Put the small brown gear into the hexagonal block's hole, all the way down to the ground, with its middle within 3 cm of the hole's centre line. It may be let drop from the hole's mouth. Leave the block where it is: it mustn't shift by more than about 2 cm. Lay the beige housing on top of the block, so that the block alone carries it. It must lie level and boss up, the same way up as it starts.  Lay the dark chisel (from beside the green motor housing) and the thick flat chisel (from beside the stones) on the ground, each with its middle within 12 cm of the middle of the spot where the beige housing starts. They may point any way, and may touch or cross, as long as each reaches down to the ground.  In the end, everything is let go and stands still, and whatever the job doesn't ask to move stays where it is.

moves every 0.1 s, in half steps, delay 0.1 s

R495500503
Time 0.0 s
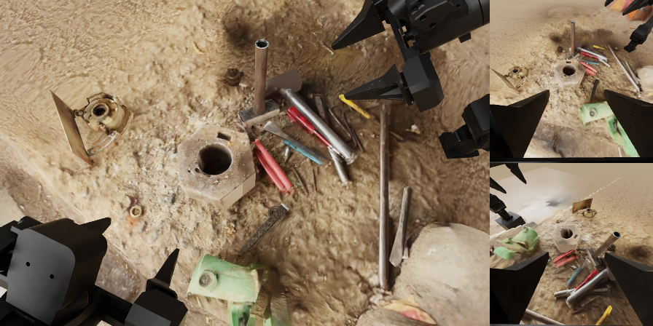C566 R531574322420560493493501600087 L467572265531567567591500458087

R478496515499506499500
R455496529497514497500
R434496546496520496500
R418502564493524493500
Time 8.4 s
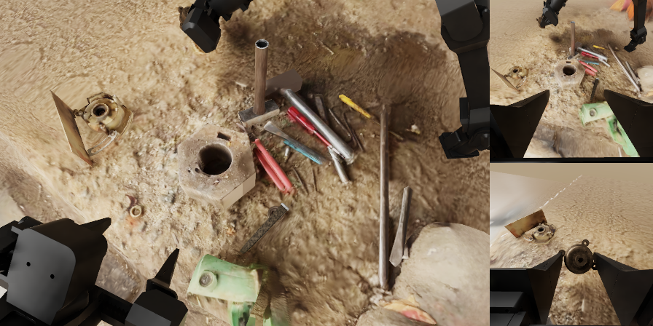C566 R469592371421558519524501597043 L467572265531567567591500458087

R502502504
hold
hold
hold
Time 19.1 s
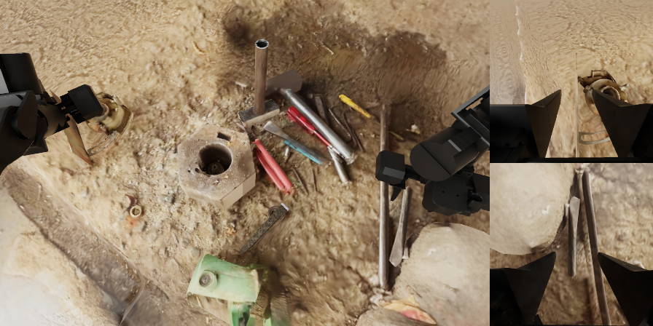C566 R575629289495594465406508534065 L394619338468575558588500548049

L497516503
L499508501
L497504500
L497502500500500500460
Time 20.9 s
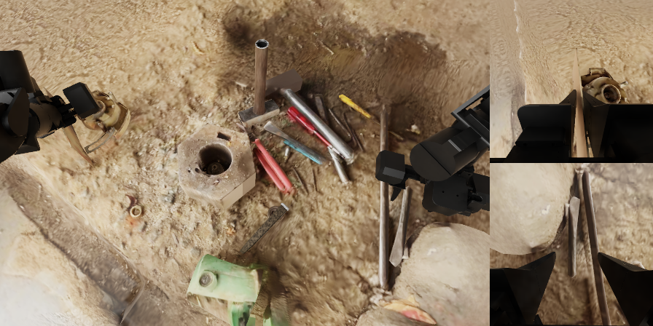C566 R575629289495594465406508534065 L394617337471576558587496548003

L504470501505500497498
L500478503
L500486503
L499488501
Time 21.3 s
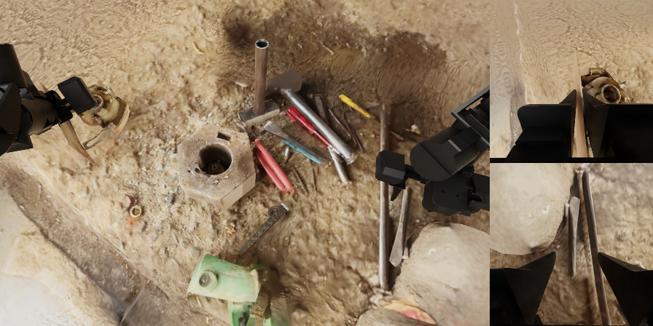C566 R575629289495594465406508534065 L394614337473575560587493548003

L499488501
L500486503
L500490503
L499492501
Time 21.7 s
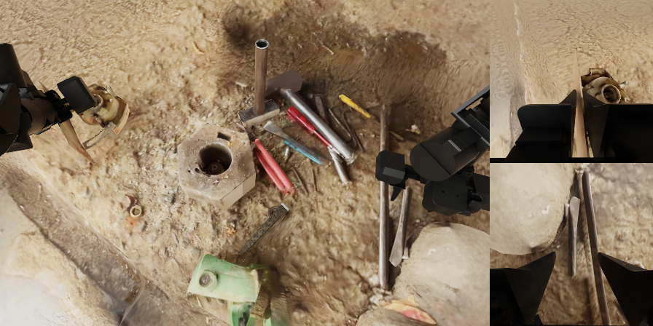C566 R575629289495594465406508534065 L394613337473575560587493548003

L500496500
hold
hold
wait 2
L543480501500512500498
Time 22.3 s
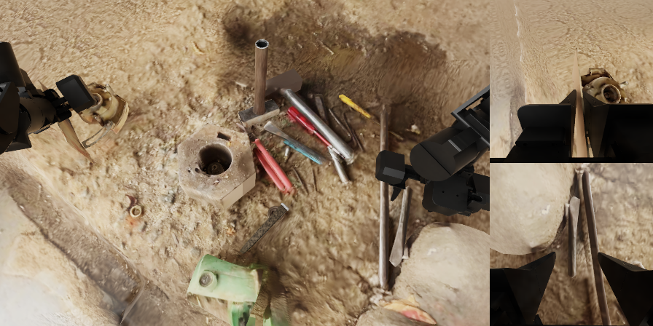C566 R575629289495594465406508534065 L395613337473575561587493548003

L652428489499544499498
L774374456499582499497
L706404462500562500497
L709402429501566499497
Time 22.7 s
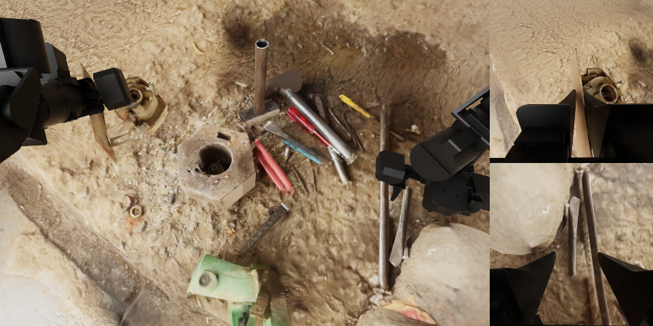C566 R575629289495594465406508534065 L429596334496575566598491516003

L705402394500570500500
L681414394500564500500
L599456444501536499492
L512494489
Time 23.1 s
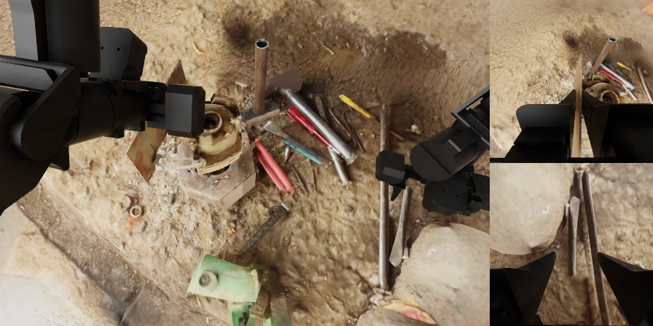C566 R575629289495594465406508534065 L467578317526574562596489473004

L482508505
L495506503
L508498497
hold
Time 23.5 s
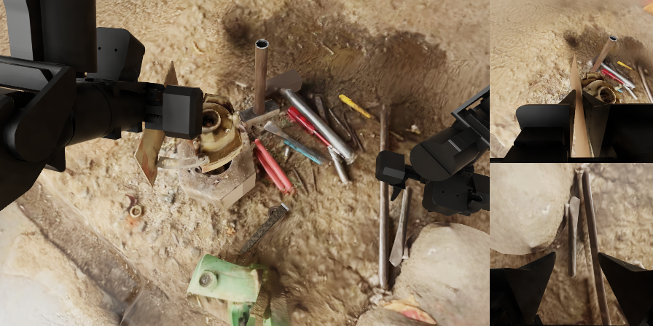C566 R575629289495594465406508534065 L465579317523575562596491475004

hold
hold
hold
hold
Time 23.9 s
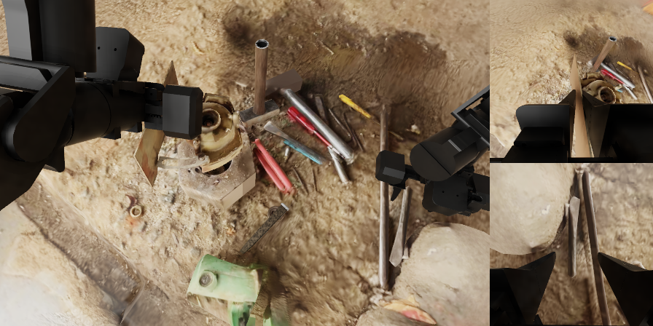C566 R575629289495594465406508534065 L465579317523575562596491475004

hold
L504510501500500503496
L508520500500500506496
L508526500
L507528498500502506496
L504526498
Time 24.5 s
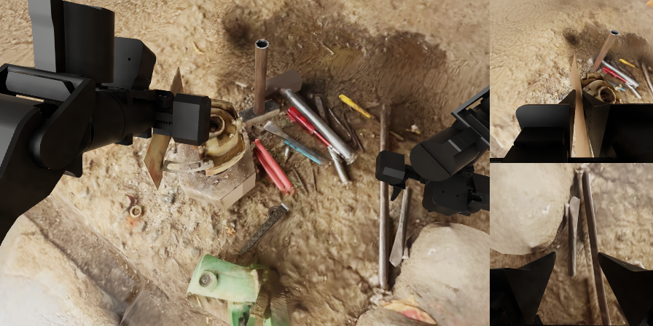C566 R575629289495594465406508534065 L466583317522575562596493475004

L504524501502502504496
L503526500502500504496
L503526500502500504496
L503524500500500506496
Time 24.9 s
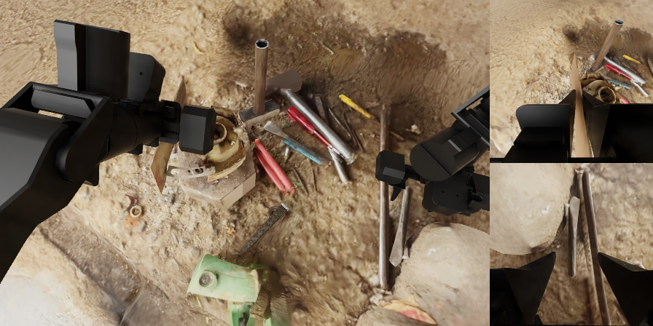C566 R575629289495594465406508534065 L467588317520575563596496474004

L501524501
L500526500502502504496
L500528500
L500528500
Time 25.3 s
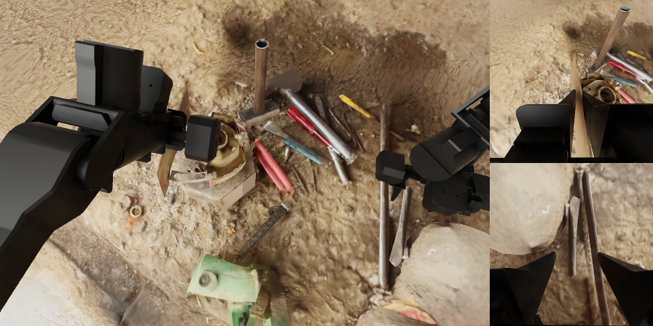C566 R575629289495594465406508534065 L467593317518576563596499473004

L499524501
L500526500
L500528500
L499526499
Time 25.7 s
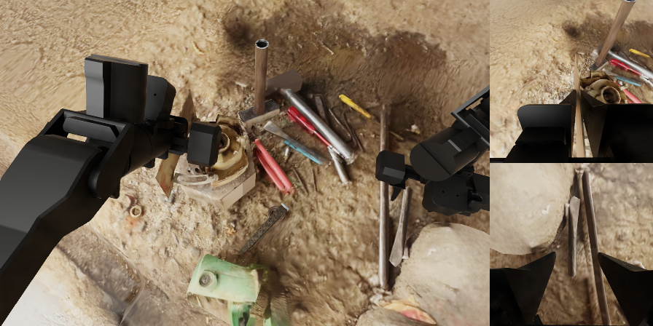C566 R575629289495594465406508534065 L467597317518575564596499473003

L499520499
L499514499
L500512497
L500512497497500503538
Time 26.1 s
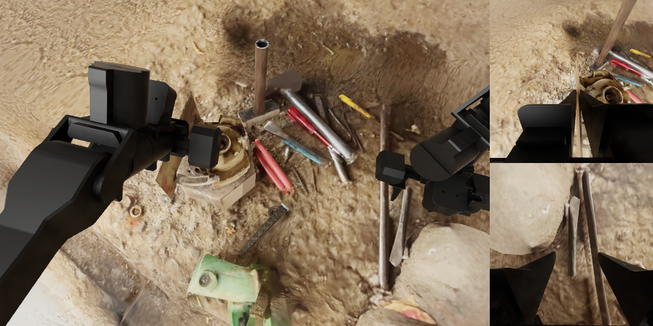C566 R575629289495594465406508534065 L467599317519574565596499473002

L500512497497500503538
L500512497497500503531
L499512499496500502509
L499508499
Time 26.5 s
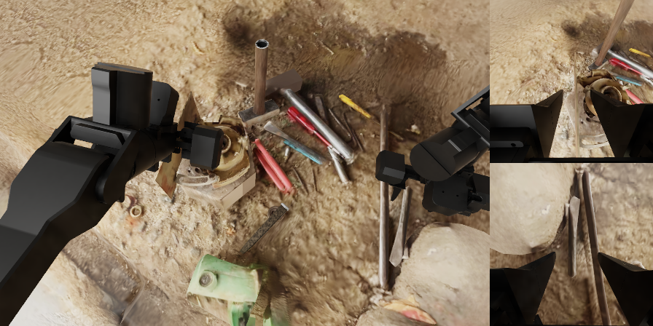C566 R575629289495594465406508534065 L468599317519574564596499473042

L499506499
hold
hold
hold
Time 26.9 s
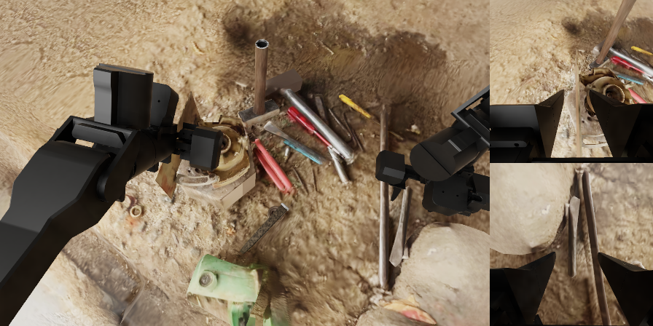C566 R575629289495594465406508534065 L468600317518575563596499473040

L500488497
L498480496500500503500
L497476495
L497474495500498503500
L498476493500498503500
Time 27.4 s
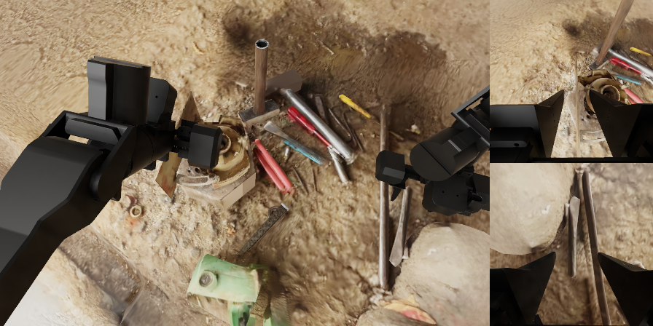C566 R575629289495594465406508534065 L468596316517575563596501473040

L502476491502498504500
L505476491
L507478490499498504500
L508478491
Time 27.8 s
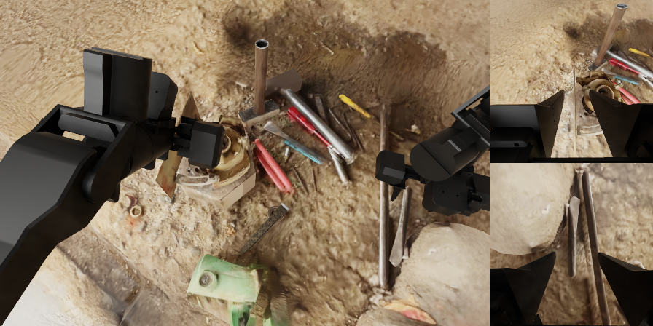C566 R575629289495594465406508534065 L468592315515575564596503473040

L509478490500498503500
L511480491
L512482489499500504500
L511478491
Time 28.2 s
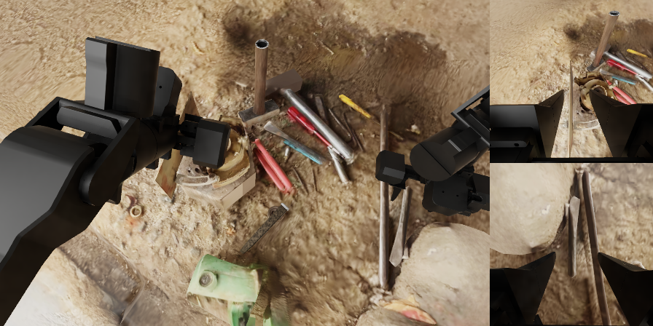C566 R575629289495594465406508534065 L471587313513576564596505474040

L511480491500498503500
L508490494
L503498497
hold
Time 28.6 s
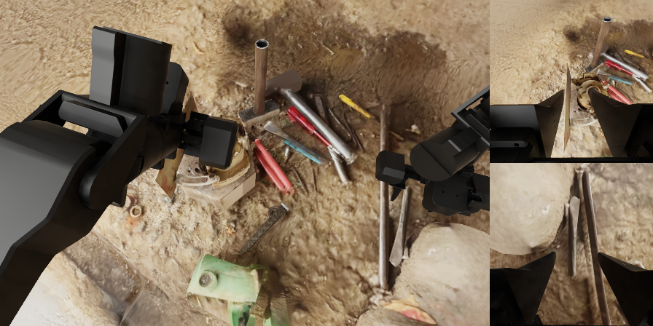C566 R575629289495594465406508534065 L473584311511576564596507475040

hold
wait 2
L521518492496506504500
L577560465487524515500
L640612425475544528500
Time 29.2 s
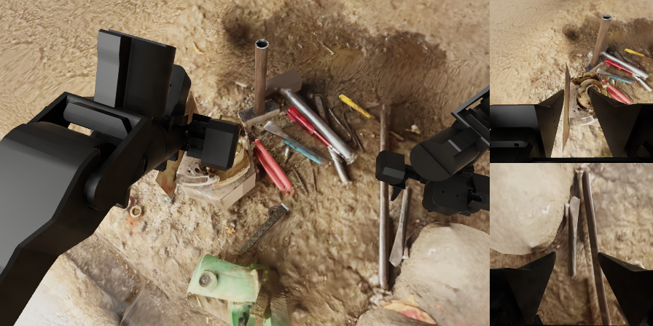C566 R575629289495594465406508534065 L476586310511577562596509472040

L674648385467558537500
L664648362468562541500
L625622367477554538500
L573578407486536525500
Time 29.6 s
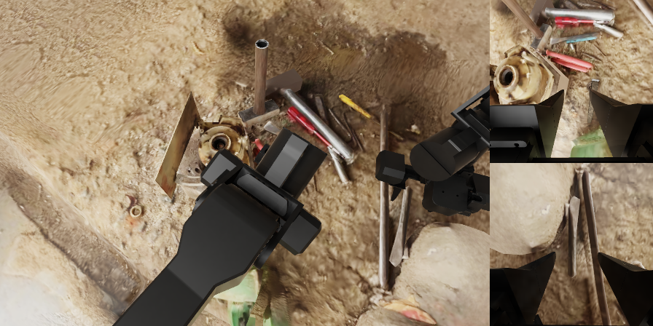C566 R575629289495594465406508534065 L509614287511591540573520435040

L526534462493514510500
L501504496
L497500503
hold
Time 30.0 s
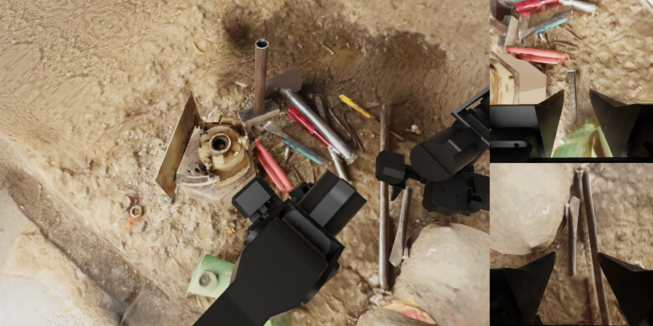C566 R575629289495594465406508534065 L515621278508593535564522427040

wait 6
L492508503
L486516504499498501500
L485524505496498504500
L488524508499498504500
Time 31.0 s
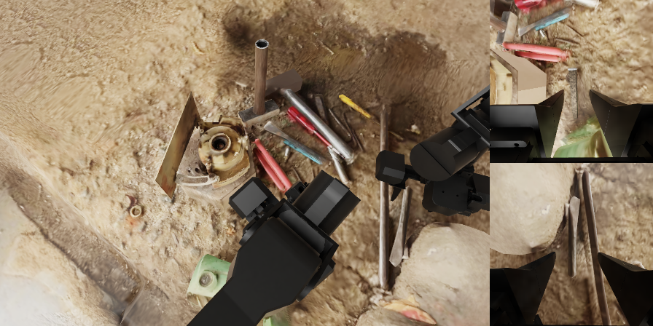C566 R575629289495594465406508534065 L513623279507594534565522427040

L490528508499498504500
L492530506497496503500
L496528507
L498528509
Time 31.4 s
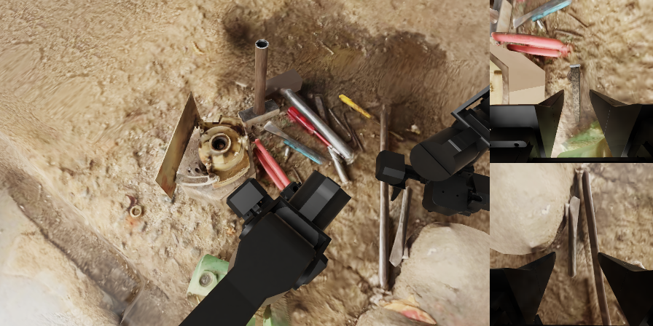C566 R575629289495594465406508534065 L512628280504594533565523428040

L498528509499498501500
L499526507
L500516503
L502516504
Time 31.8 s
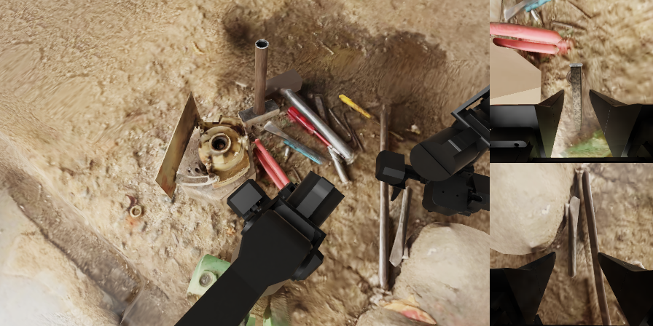C566 R575629289495594465406508534065 L512633282503595532566523428040

L500518506
L499516504
L497514503
L499514504
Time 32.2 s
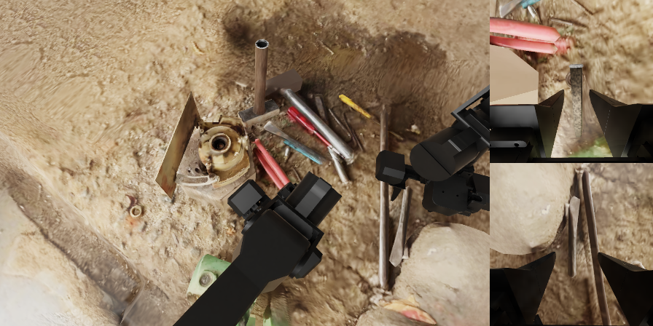C566 R575629289495594465406508534065 L512636283503594533566523428040

L499510501
L500506500
L500502500500500500461
L500500500500500500461
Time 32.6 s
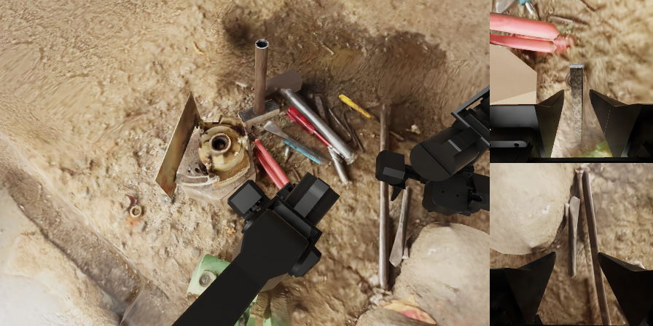C566 R575629289495594465406508534065 L512638283503595533566523429032

L499502499500500500476
L500500500500500500488
L499502499500500500488
L500500500500500500488
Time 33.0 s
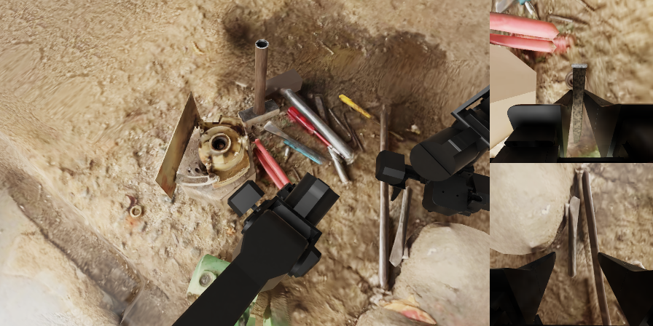C566 R575629289495594465406508534065 L512638283503595533566523429013

L503490500501502499490
L507480501504504496490
L510474504507506490490
L509472502508508488490
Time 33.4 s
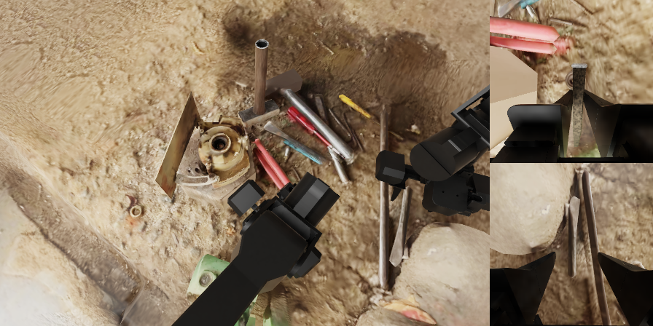C566 R575629289495594465406508534065 L512636283505594534565522428013

L509476502508510488490
L506476503508508491490
L504486501505504494490
L501494501
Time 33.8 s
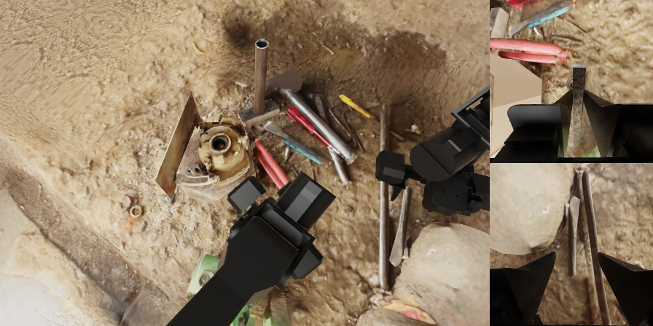C566 R575629289495594465406508534065 L513631283514592537563521425013

hold
hold
hold
L494480513503498497490
L475432542508494494490
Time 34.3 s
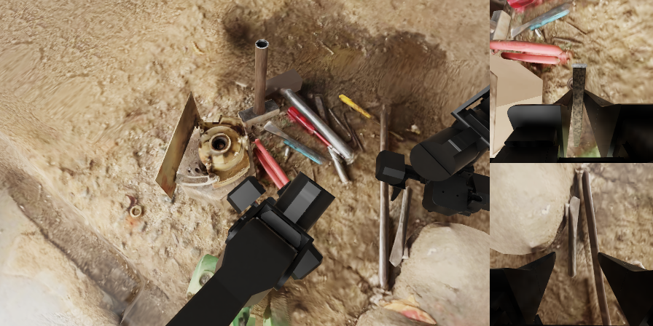C566 R575629289495594465406508534065 L513631283514591538563521425013

L443366578518486486490
L406314596525482482490
L374284589529478483490
L356278564532478486490
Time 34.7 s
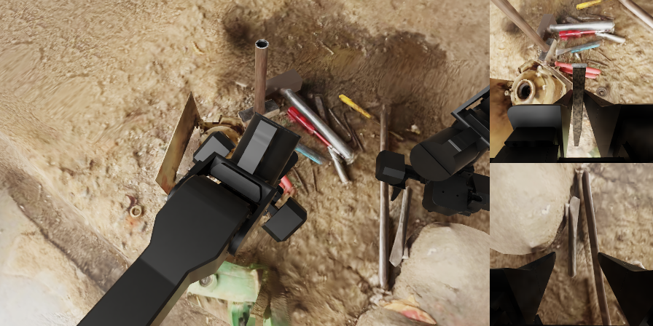C566 R575629289495594465406508534065 L500603298518584550572523435013

L359296534531480490490
L380338511525484493490
L425400497515490495490
L470462497507496498490
